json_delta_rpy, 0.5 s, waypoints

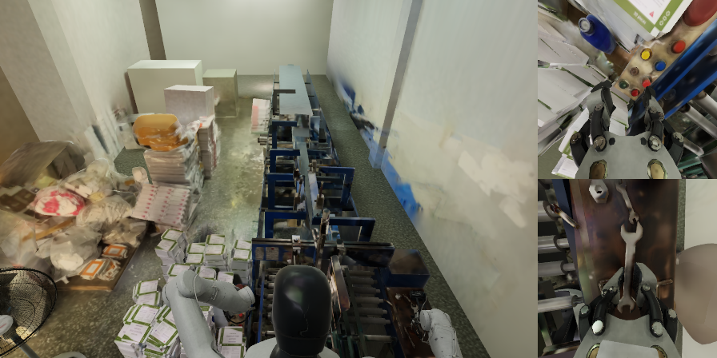R 427 -651 291, 56 -17 -81, -14 -98 11, 14. L 419 262 305, 31 26 -92, 60 -80 -3, 51. Camera -373 61 1634, 83 2 -55, 3 -100 0

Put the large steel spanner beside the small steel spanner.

{"right": {"position": {"x": 41.4, "y": -49.4, "z": 0.1}, "rotation": {"roll": -2.7, "pitch": 0.6, "yaw": 0.8}, "grip": 0.00}, "left": {"position": {"x": 13.9, "y": 37.8, "z": -9.2}, "rotation": {"roll": 4.6, "pitch": -9.3, "yaw": 16.6}}}
